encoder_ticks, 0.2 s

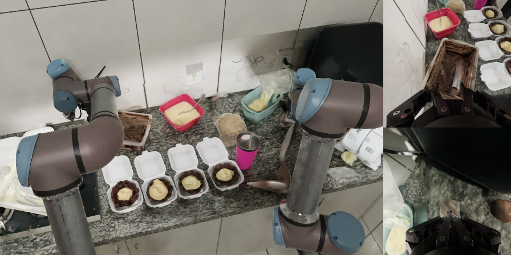R joints 66 -65 114 -151 -91 -141, 592 -423 24, 19 -9 -98, -87 -47 -12, 0. L joints 91 -56 79 -111 -108 -82, 688 372 110, -3 -31 -95, -100 9 1, 59. Camera -294 231 1214, 61 -15 -78, -23 -97 0
2799,1306,3346,330,1015,446,0,3084,1413,2945,790,814,1110,59

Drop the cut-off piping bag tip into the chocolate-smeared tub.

2782,1308,3350,325,1019,429,0,3084,1413,2945,790,814,1110,58
